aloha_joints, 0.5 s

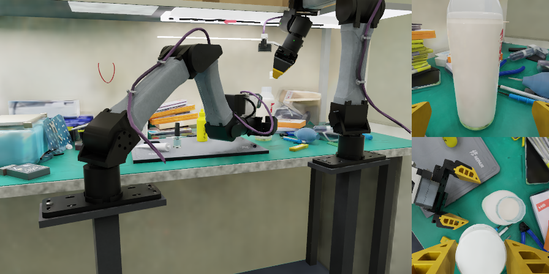R joints -10 87 88 -77 -22 -56, 312 -304 230, 29 33 -90, 75 -66 0, 39. L joints -60 147 84 61 -1 0, 326 -249 74, 51 -86 -3, -86 -51 -1, 91. Camera -582 382 238, 89 -42 -19, -43 -90 -1
[-1.043, 2.560, 1.475, 1.059, -0.010, 0.004, 0.98, -0.176, 1.521, 1.535, -1.337, -0.387, -0.979, 0.42]

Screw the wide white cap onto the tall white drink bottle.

[-1.043, 2.560, 1.475, 1.059, -0.010, 0.004, 0.98, -0.212, 1.529, 1.506, -1.326, -0.480, -1.116, 0.32]
